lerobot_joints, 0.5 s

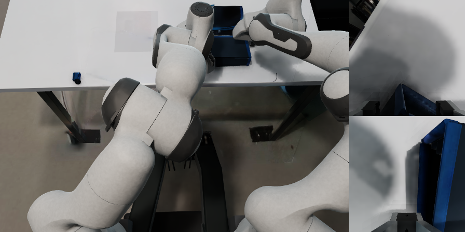R joints -41 59 45 -85 -34 128 -127, 715 -306 26, 5 20 -98, -2 98 20, 0. L joints -47 49 25 -86 -22 134 -92, 647 -71 32, 7 1 -100, 85 53 7, 59. Camera -18 29 986, 40 -1 -91, -3 -100 0
{"right_j1.pos": -41.3, "right_j2.pos": 58.6, "right_j3.pos": 45.5, "right_j4.pos": -84.7, "right_j5.pos": -33.5, "right_j6.pos": 128.4, "right_j7.pos": -127.0, "right_grip.pos": 0, "left_j1.pos": -46.8, "left_j2.pos": 49.0, "left_j3.pos": 25.0, "left_j4.pos": -86.2, "left_j5.pos": -21.9, "left_j6.pos": 133.7, "left_j7.pos": -92.2, "left_grip.pos": 76}

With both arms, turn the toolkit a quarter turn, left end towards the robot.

{"right_j1.pos": -41.0, "right_j2.pos": 59.8, "right_j3.pos": 45.8, "right_j4.pos": -81.4, "right_j5.pos": -32.6, "right_j6.pos": 125.4, "right_j7.pos": -129.3, "right_grip.pos": 0, "left_j1.pos": -47.4, "left_j2.pos": 46.4, "left_j3.pos": 25.2, "left_j4.pos": -90.3, "left_j5.pos": -22.2, "left_j6.pos": 136.1, "left_j7.pos": -90.7, "left_grip.pos": 77}
